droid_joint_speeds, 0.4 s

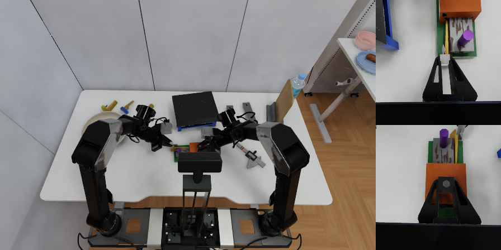R joints 30 112 -64 14 43 -54, 278 -41 60, -5 77 -64, 100 6 0, 22. L joints -21 111 -65 20 -40 58, 302 91 52, 2 -71 -71, -100 -4 0, 14. Camera -133 22 853, 56 -1 -83, 0 -100 1

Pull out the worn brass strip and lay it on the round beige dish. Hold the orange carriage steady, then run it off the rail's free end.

[0.00, 0.00, 0.00, 0.00, 0.00, 0.00, 1.00, 0.15, 0.03, -0.25, 0.34, -0.05, 0.18, 1.00]
